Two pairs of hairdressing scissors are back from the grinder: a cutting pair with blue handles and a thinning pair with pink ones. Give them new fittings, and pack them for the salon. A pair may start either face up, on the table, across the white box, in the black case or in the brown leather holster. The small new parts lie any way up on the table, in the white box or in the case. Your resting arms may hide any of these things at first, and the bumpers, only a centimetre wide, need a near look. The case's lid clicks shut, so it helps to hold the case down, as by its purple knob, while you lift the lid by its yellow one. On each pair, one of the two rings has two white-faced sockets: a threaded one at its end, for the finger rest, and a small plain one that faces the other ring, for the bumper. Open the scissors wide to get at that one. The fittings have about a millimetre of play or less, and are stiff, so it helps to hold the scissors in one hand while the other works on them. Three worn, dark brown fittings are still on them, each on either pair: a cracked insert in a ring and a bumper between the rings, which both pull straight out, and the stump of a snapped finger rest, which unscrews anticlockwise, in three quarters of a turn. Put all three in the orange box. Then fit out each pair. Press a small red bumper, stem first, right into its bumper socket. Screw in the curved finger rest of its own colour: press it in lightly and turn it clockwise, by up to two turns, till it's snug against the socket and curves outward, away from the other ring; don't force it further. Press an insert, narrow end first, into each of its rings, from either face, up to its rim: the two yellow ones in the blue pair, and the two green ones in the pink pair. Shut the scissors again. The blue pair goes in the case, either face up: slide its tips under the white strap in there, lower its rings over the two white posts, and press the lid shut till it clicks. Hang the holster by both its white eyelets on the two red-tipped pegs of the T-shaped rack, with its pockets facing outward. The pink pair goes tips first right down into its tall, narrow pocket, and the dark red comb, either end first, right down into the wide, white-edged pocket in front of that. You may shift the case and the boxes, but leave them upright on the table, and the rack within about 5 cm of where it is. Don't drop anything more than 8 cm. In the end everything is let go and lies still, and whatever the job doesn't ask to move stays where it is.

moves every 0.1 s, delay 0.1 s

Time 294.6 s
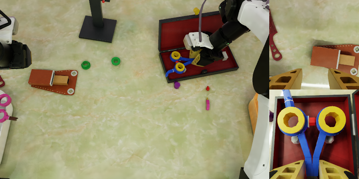C565 R556670358448584488479500598016 L426643338498591541600498508032

R500498499
R500498499
R503498500
R507498501
R509498501
R511498502
R510498502
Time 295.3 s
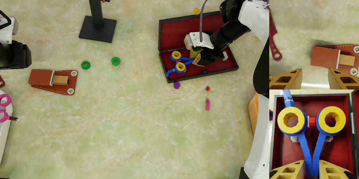C565 R557670358447584489479499598016 L426643338498591541600498508032

R509498502
R509499501
R508500499497499500490
R506501496495499500490
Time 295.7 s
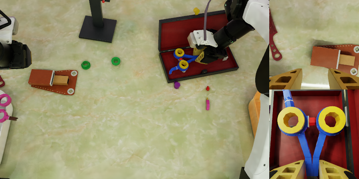C565 R559670360447585492479496598016 L426643338498591541600498508032

R504501495495499500490
R503501495495499500490
R502501495496500500490
R502501495496500500490
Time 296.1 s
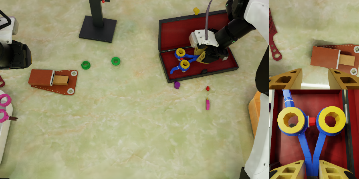C565 R560670360447584491478497598016 L426643338498591541600498508032

R502501495496500499490
R502501496497500499490
R502501496
R502501497
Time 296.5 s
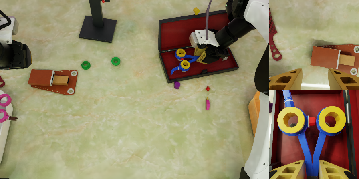C565 R560670360447584489478499598016 L426643338498591541600498508032

R501501498
R501501499
hold
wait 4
R503501499
